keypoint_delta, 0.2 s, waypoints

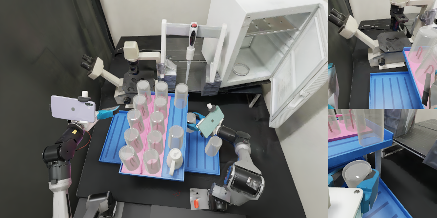R 126 852 507, -63 41 66, 70 -6 71, 56. L -286 656 468, 16 44 88, 98 0 -17, 116. Camera 993, -1 83 56, 100 1 0

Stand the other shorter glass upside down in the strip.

R516426480590505580546511500 L500502499504496501496495503
